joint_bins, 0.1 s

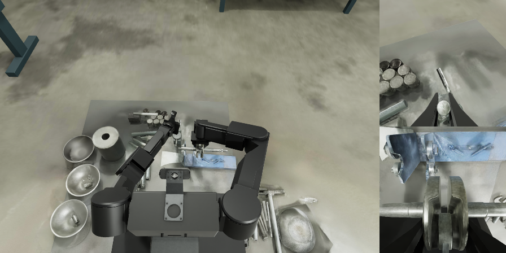R joints -71 22 95 -86 -103 -67 67, 437 -101 297, -17 0 -99, -5 -100 1, 42. L joints 39 -5 -42 50 30 4 -27, 635 43 228, 74 -32 -60, -39 -92 1, 12. Camera -165 -41 1421, 55 0 -84, 1 -100 1

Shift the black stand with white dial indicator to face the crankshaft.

128 128 128 128 128 128 128 0 128 128 128 128 128 128 128 0
